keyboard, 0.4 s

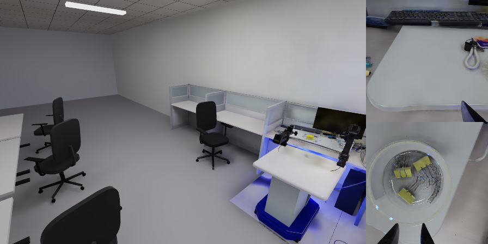R 2021 983 1929, 20 93 32, 87 -2 -49, 21. L 1564 1013 2293, 70 24 67, 70 -9 -71, 88. Camera 1150, 0 35 94, 100 0 0

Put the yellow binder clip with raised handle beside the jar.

R> d6 r3 w8 k3 q2 j2 x1
